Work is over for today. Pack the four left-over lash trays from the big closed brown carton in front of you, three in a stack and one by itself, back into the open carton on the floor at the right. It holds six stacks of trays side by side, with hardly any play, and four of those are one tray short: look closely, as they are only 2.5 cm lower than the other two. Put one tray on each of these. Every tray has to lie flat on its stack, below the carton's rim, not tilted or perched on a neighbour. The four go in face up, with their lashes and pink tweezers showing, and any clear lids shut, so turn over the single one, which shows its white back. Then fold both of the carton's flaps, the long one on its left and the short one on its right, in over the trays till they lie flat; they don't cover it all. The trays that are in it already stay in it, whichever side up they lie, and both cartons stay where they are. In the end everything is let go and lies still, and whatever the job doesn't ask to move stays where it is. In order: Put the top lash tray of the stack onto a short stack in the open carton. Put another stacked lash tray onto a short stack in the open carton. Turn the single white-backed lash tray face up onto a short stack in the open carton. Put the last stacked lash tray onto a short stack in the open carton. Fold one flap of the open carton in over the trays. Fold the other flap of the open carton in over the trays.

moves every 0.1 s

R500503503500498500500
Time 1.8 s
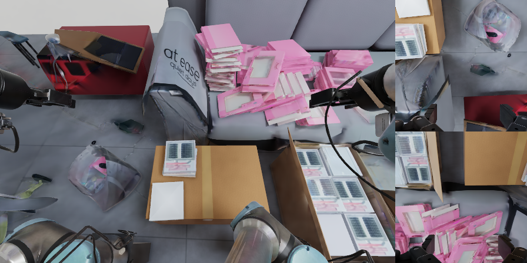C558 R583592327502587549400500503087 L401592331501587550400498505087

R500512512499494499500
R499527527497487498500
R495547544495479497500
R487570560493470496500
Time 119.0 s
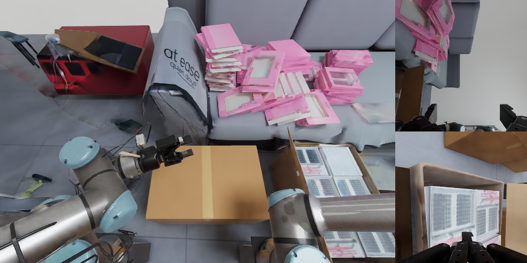C558 R708701254430572500428430500000 L495625315595500532500400500087

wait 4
R504503503498499499500
R513509509492497497500
R528517521483494494500
R545526536473491489500
R560533554464488483500
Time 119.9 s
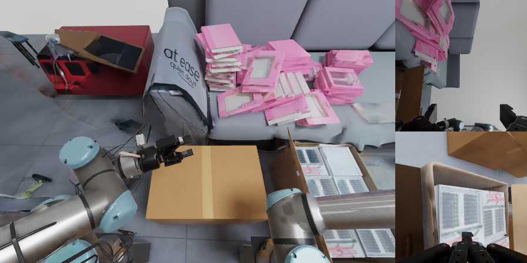C558 R713704259433574488425434505000 L495625315595500532500400500087

R570537574458487475500
R575538593456486468500
R558529577466489472500
R555527588468490468500
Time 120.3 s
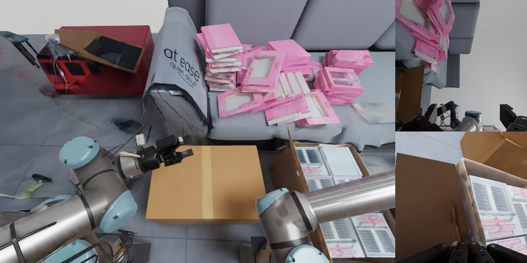C558 R729713277453576456412455516000 L495625315595500532500400500087

R548523595472490465500
R543520602474491463500
R535517599478491464500
R525512581484493471500
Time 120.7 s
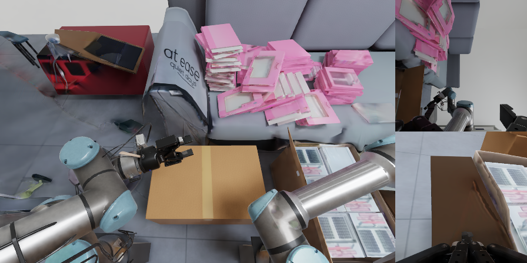C558 R740718299479574437402485515000 L495625315595500532500400500087

R515507556490495480500
R508504533494497488500
R504502517497498494500
R502501508499499497500
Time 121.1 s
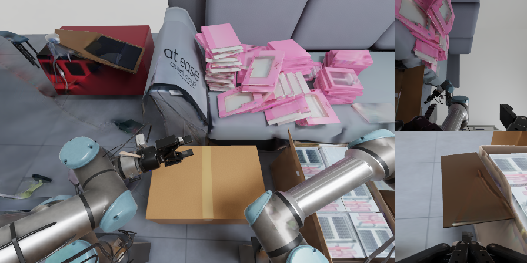C558 R742719310490572431401499513000 L495625315595500532500400500087

R501501504
R501501502
hold
hold
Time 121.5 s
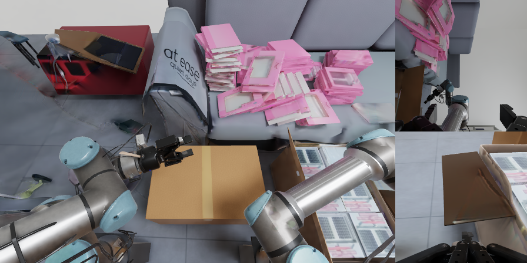C558 R743719311491572431401500512000 L495625315595500532500400500087

hold
R500506498
R500511496
R499516495
R499521493
R498523492
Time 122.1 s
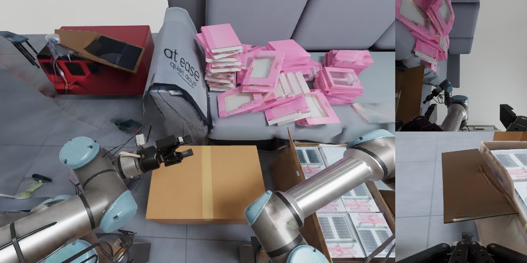C558 R743722310492572431401500512000 L495625315595500532500400500087

R498524492
R498524491
R498523490
R499523489
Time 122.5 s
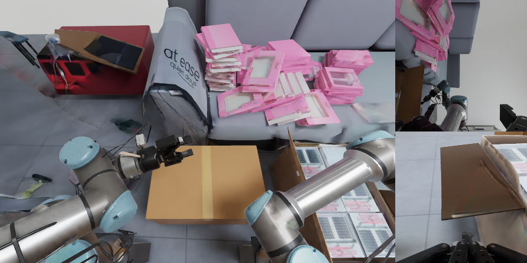C558 R742728308492572431401500512000 L495625315595500532500400500087

R499522489
R499521487
R498520485
R498519483
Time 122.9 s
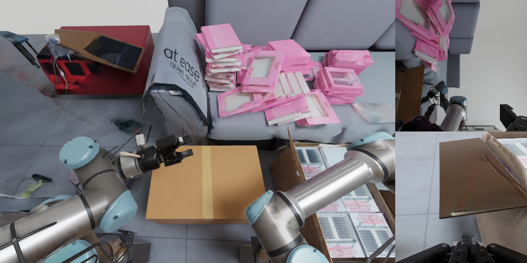C558 R742733306492572431401500512000 L495625315595500532500400500087

R498519482
R499517482
R499516482
R500515482
